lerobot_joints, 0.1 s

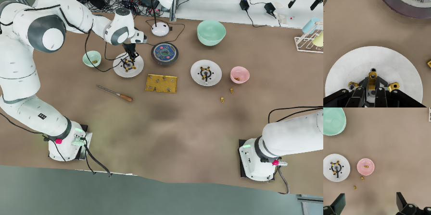R joints 5 -3 -7 -90 0 85 1, 521 -539 510, -2 0 -100, -3 -100 0, 88. L joints -23 27 -6 -117 6 143 8, 525 241 74, 0 0 -100, -66 -76 0, 15. Camera -230 -12 1044, 40 3 -92, 9 -100 1
{"right_j1.pos": 5.3, "right_j2.pos": -3.5, "right_j3.pos": -7.0, "right_j4.pos": -90.3, "right_j5.pos": 0.0, "right_j6.pos": 85.1, "right_j7.pos": 1.2, "right_grip.pos": 100, "left_j1.pos": -23.2, "left_j2.pos": 26.7, "left_j3.pos": -6.4, "left_j4.pos": -117.3, "left_j5.pos": 5.7, "left_j6.pos": 143.3, "left_j7.pos": 8.3, "left_grip.pos": 17}

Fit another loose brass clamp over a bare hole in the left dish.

{"right_j1.pos": 5.3, "right_j2.pos": -3.5, "right_j3.pos": -7.0, "right_j4.pos": -90.3, "right_j5.pos": 0.0, "right_j6.pos": 85.1, "right_j7.pos": 1.2, "right_grip.pos": 100, "left_j1.pos": -23.5, "left_j2.pos": 26.9, "left_j3.pos": -6.2, "left_j4.pos": -117.0, "left_j5.pos": 5.9, "left_j6.pos": 143.3, "left_j7.pos": 7.8, "left_grip.pos": 0}
